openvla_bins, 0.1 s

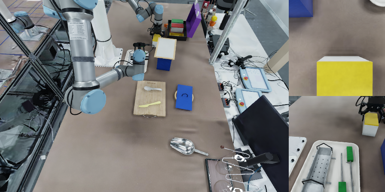R -38 -302 1200, -2 -18 98, 100 -1 2, 45. L 131 -596 1551, 0 57 82, -98 -17 12, 87. Camera 994, 1 -57 -82

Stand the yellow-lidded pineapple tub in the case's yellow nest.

128 128 128 128 128 128 131 128 128 128 128 128 128 243
